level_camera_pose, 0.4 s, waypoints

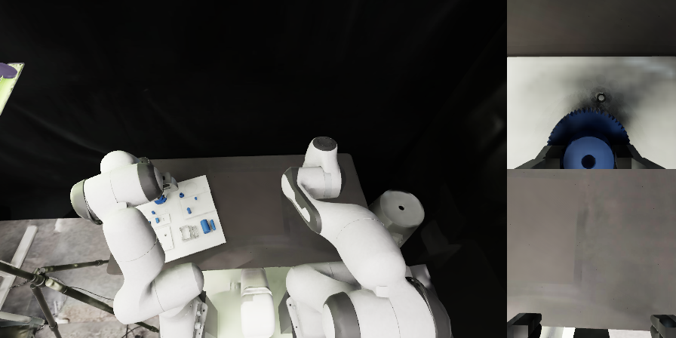R 213 897 522, 1 100 1, 100 -1 8, 78. L -445 1164 642, 0 100 1, 94 0 33, 33. Camera 1208, 1 82 57, 100 -1 0
R553724381501600501600499508078 L389791410500600501594500533033

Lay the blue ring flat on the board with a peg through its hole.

L389793411500600500594500533028
